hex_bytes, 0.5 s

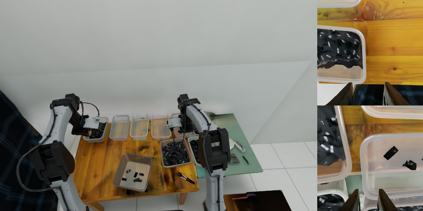R 121 787 527, -1 99 11, -9 -11 99, 21. L -403 727 485, 6 99 11, 5 10 -99, 32. Camera 887, -2 74 68, 100 3 0

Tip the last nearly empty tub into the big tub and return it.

7EE7F09587FD7FF7FBCC0800800800800800800ACA
